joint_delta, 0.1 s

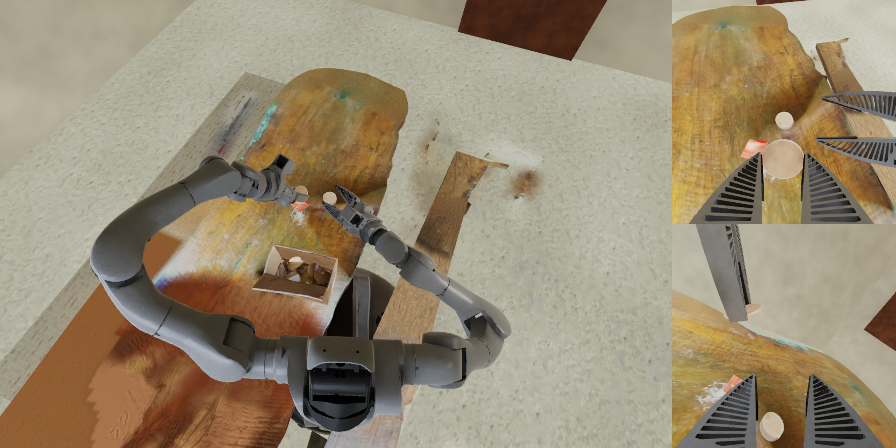R joints -61 -47 -30 -147 30 -57 -1, 564 39 179, 76 59 -28, 64 -58 51, 59. L joints -75 53 148 -116 -131 45 10, 540 144 221, 48 -32 -82, -55 -83 0, 46. Camera -190 8 1259, 51 1 -86, 3 -100 1

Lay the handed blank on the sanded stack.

R575514416515435500534501 L500500500500500500500498
